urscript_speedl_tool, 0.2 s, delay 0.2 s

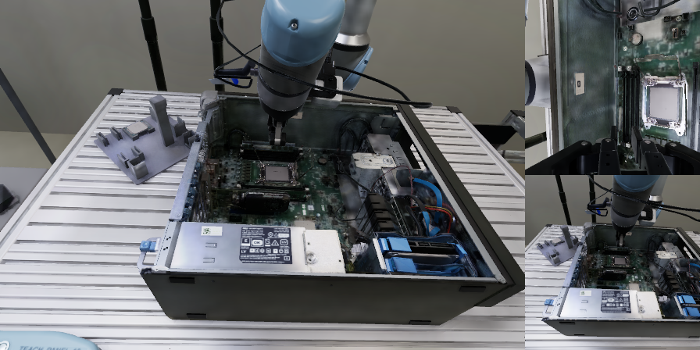R 45 326 459, 0 85 53, -3 53 -85, 20. Camera 476, 4 71 70, 100 -6 0

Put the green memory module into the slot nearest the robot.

speedl(in_tool([-0.008, 0.003, -0.060, 0.00, 0.00, 0.00]), a=5)
rq_move(197)
